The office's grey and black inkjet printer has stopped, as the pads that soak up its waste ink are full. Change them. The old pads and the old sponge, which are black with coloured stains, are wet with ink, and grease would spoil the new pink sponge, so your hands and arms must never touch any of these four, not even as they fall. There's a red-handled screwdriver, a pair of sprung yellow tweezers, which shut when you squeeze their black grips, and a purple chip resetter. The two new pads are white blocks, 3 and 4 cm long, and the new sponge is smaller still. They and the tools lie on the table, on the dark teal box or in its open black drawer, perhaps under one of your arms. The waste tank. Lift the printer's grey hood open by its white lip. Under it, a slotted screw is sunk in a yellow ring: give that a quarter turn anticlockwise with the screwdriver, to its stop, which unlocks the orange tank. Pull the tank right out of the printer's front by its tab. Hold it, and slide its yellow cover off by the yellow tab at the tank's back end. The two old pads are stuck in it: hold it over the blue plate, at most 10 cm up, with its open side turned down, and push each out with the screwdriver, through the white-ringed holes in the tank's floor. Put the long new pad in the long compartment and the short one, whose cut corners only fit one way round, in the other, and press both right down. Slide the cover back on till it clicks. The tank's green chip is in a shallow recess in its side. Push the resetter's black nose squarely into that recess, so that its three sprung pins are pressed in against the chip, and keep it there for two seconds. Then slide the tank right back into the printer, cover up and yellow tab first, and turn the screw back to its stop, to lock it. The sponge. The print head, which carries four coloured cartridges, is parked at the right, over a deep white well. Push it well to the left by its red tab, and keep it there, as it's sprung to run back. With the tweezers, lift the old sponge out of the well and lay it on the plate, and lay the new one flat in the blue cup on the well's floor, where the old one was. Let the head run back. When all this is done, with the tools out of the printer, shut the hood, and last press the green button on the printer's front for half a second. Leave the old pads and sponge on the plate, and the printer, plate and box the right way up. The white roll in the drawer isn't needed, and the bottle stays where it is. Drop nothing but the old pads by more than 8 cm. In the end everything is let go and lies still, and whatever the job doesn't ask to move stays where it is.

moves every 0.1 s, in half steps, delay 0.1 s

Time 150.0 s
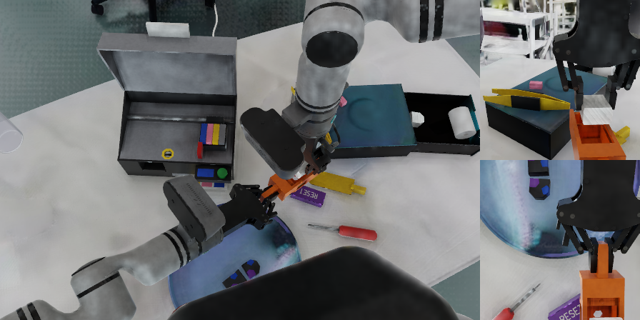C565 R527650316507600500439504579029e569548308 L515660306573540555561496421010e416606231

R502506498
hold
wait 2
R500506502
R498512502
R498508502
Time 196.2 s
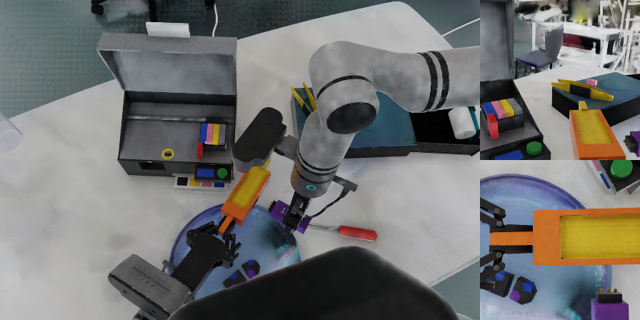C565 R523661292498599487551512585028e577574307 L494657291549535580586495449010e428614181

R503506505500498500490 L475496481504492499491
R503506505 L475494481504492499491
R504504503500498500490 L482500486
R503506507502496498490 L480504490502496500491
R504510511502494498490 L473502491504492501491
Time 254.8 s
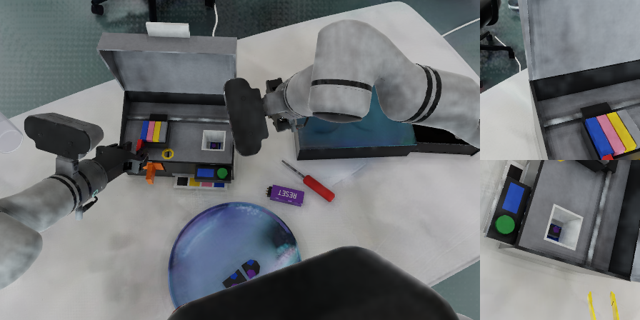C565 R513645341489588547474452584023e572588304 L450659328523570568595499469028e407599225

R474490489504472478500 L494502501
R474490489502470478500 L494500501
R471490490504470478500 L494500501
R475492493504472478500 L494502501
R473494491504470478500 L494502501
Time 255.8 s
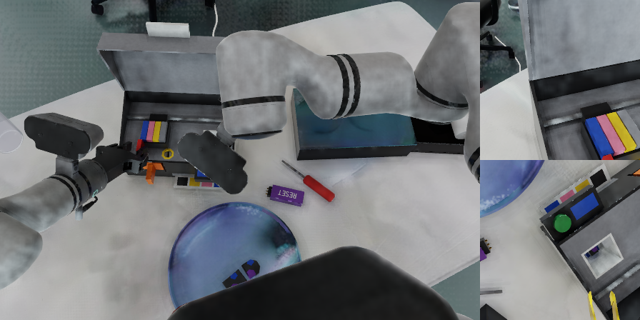C565 R500642337499587550418471550023e551577307 L450659328523570568595499469028e407599225

R468498498506470479500 L494500501
R468502498506470481500 L494502501
R465504499506470481500 L494502501
R467504502506472479500 L494500501
R467506500506472479500 L494500501
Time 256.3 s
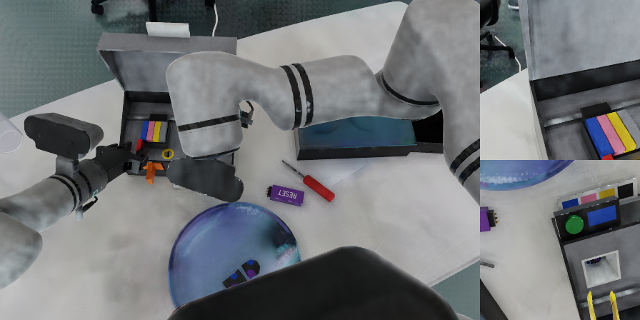C565 R492642337502584554404487523023e542572305 L450659328523570568595499469028e407599225

R472508499505476483500 L494502501
R478508500504482489500 L494502501
R487510502501490494500 L494500501
R494512501 L494500501
R496512501500498498500 L494502501
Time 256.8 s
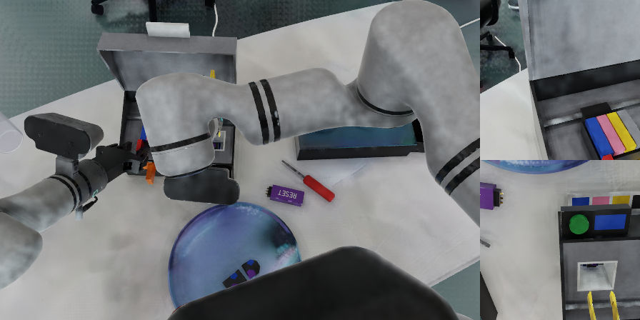C565 R487644337502582557400498507023e535572302 L450659328523570568595499469028e407599225

R496514501503496496500 L494502501
R496514501 L494500501
R496512499500496498500 L494500501
R498506500 L494502501
L494502501
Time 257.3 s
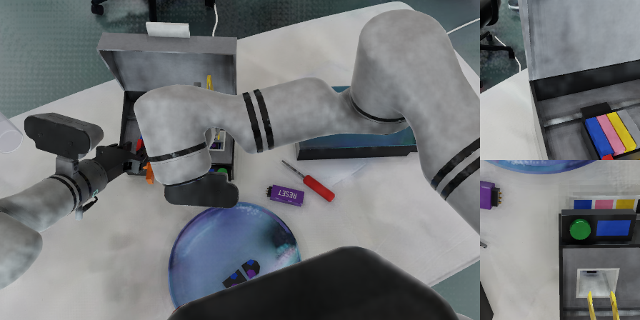C565 R486647337503582558400500504023e534574301 L450659328523570568595499469028e407599225

L494500501
L494500501
L494502501
L494502501
L494500501
L494500501
L494502501
L494502501
L494500501
L494500501
L494502501
L494502501
L494500501
L494500501
L494502501
L494502501
L494500501
L494500501
L494502501
L494500501
L494500501
L494502501
L494502501
R500514500 L494500501
R500530498498500498500 L494500501
R501536496 L494502501
R499534496 L494502501
R500520498 L494500501
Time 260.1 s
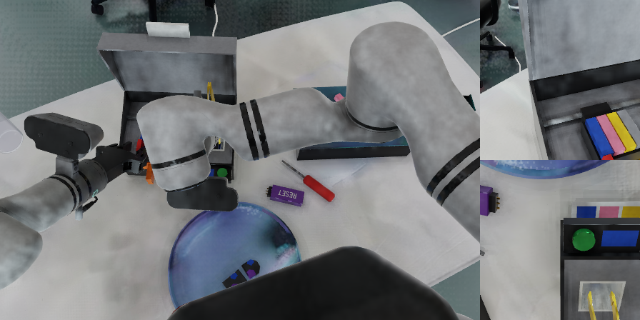C565 R486653337503582557400501504023e534576300 L450659328523570568595499469028e407599225

R500518498 L494500501
R500520500 L494502501
R500520498 L494500501
R500510500 L494500501
R500510500 L494502501
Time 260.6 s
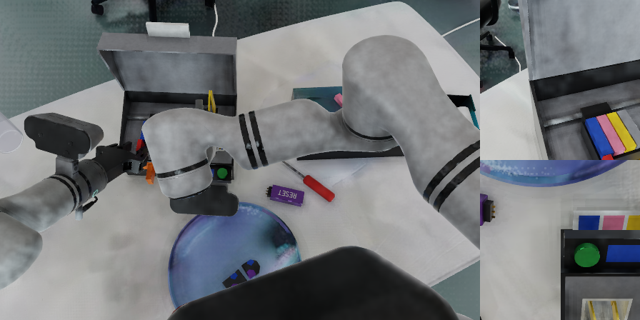C565 R486658337503582557400501504023e533579299 L450659328523570568595499469028e407599225

R500512500 L494502501
R500514498 L494500501
R500514500 L494500501
R500514500 L494502501
R500508500 L494502501
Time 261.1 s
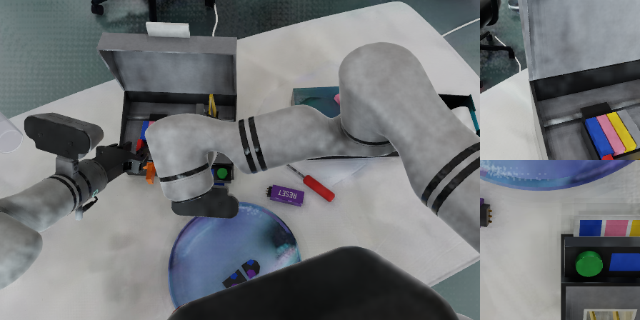C565 R486661337503582557400501504023e533581299 L450659328523570568595499469028e407599225

R498502498 L494500501
L494500501
L494502501
L494502501
L494500501
L494500501
L494502501
L494500501
L494500501
L494502501
L494502501
L494500501
L494500501
L494502501
L494502501
L494500501
L494500501
L494502501
L494502501
L494500501
L494500501
L494502501
L494502501
L494500501
R500500500500500500485 L494500501
R500500500500500500485 L494502501
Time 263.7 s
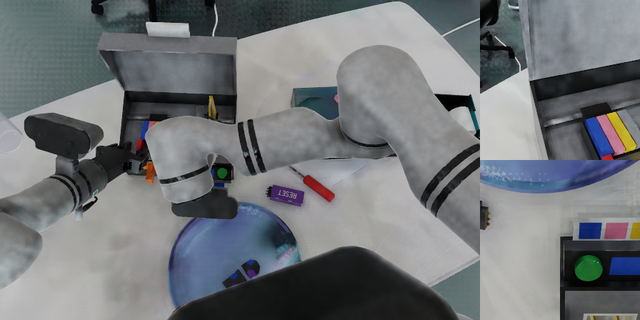C565 R486662337503582557400501504020e533581298 L450659328523570568595499469028e407599225

R500500500500500500491 L494502501
R500500500500500500491 L494500501
R500500500500500500491 L494500501
L494502501
L494502501
L494500501
L494500501
L494502501
L494502501
L494500501
L494500501
L494502501
L494502501
L494500501
L494500501
L494502501
L494502501
L494500501
L494500501
L494502501
L494502501
L494500501
L494500501
L494502501
L494502501
L494500501
L494500501
L494502501
R500476500 L494502501
R500452500 L494500501
R501442504 L494500501
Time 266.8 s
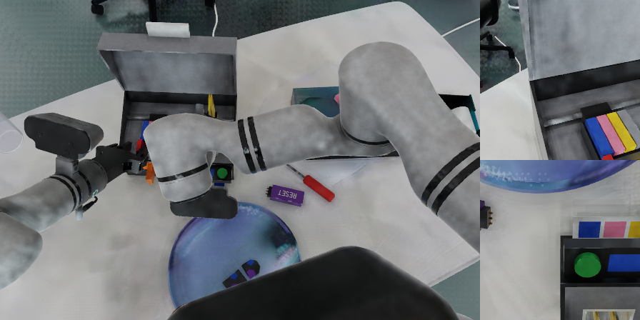C565 R486659336504582557400501504018e533580299 L450659328523570568595499469028e407599225

R501442504 L494502501
R500446500500498500490 L494502501
R498452498500494500490 L494500501
R499468484498482500490 L494500501
R499482471498472502490 L494502501
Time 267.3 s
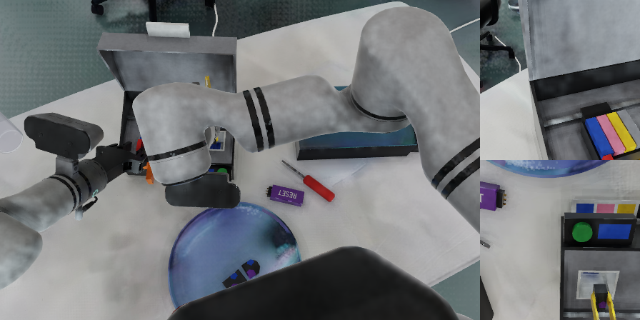C565 R485646335501582557400501500018e535573302 L450659328523570568595499469028e407599225

R503496466496468501490 L494502501
R503502466496464501490 L494500501
R503508464496464501490 L494500501
R505510466496464501490 L494502501
R503512466496462501490 L494502501
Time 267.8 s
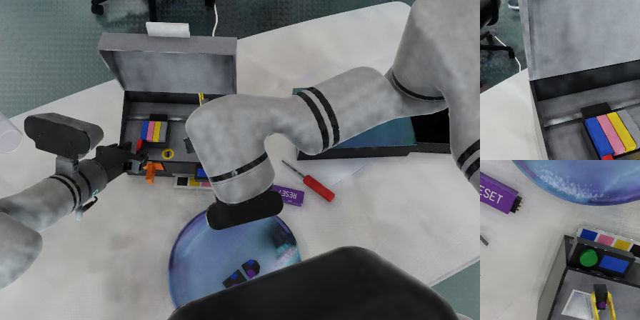C565 R485646325483585551405500468018e546572306 L450659328523570568595499469028e407599225

R505514466498464502490e549492512 L494500501
R505514464498464502490e547492509 L494500501
R503514464498462502490 L494502501
R503516462497464504490 L494502501
R504516458499464504490 L494500501
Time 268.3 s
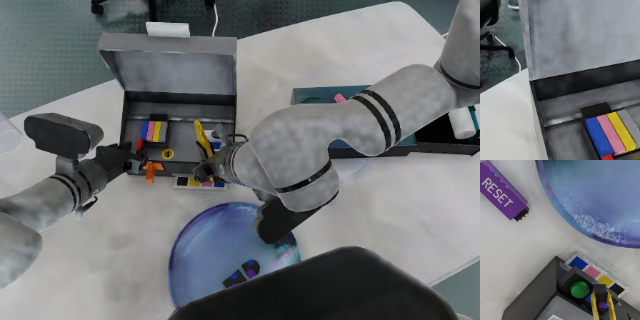C565 R485650315466585539422498437018e558571309 L450659328523570568595499469028e407599225

R503516456502464502490 L494500501
R503516456502464502490 L494502501
R501516451502464502490 L494502501
R504516450502464502490 L494500501
R502514445504462503490 L494500501
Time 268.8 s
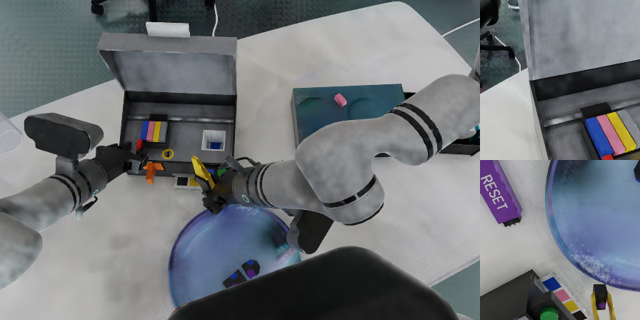C565 R486654303453584526448498415018e567573309 L450659328523570568595499469028e407599225

R502514447504464503490 L494502501
R502516447504464503490 L494502501
R504516450506466503490 L494500501
R502508470502482502490 L494500501
R500518482500490502490 L494502501
